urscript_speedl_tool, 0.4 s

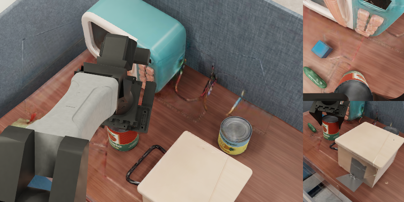R -62 790 448, 9 91 40, 98 -1 -20, 74. Camera 849, 0 84 55, 100 0 0

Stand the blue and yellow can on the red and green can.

speedl(in_tool([0.067, 0.051, -0.093, -0.05, 0.01, 0.10]), a=5)
rq_move(1)
